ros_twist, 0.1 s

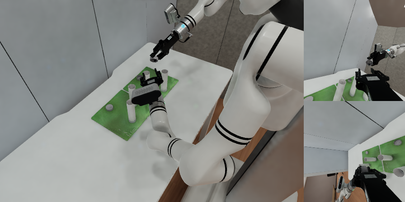R 406 -45 245, 31 83 -47, -1 -50 -87, 34. L 386 21 208, 65 -76 0, -72 -61 33, 49. Camera 22 571 747, 37 -57 -73, -84 -54 0

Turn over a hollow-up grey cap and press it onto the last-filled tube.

right_twist: {linear: {x: 0.019, y: -0.021, z: -0.037}, angular: {x: -0.55, y: -0.48, z: 0.16}}
right_gripper: {position: 0.024}
left_twist: {linear: {x: 0.010, y: -0.025, z: -0.072}, angular: {x: 0.34, y: 0.03, z: 0.08}}
left_gripper: {position: 0.049}
